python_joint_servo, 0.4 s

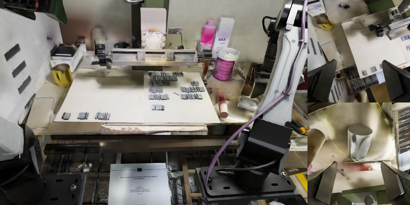R joints -31 133 100 -55 7 81, 389 -450 95, -2 -12 -99, -92 38 -3, 83. L joints 11 63 69 -46 28 20, 302 217 378, 75 -34 -57, -40 -92 3, 87. Camera -252 25 544, 78 -11 -61, -10 -99 5
right.servo_j([-0.549, 2.317, 1.753, -0.953, 0.117, 1.417])
right.gripper.move(0.083)
left.servo_j([0.185, 1.107, 1.212, -0.802, 0.496, 0.346])
left.gripper.move(0.087)

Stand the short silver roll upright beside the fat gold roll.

right.servo_j([-0.560, 2.372, 1.776, -0.957, 0.130, 1.488])
right.gripper.move(0.082)
left.servo_j([0.178, 1.076, 1.188, -0.745, 0.552, 0.368])
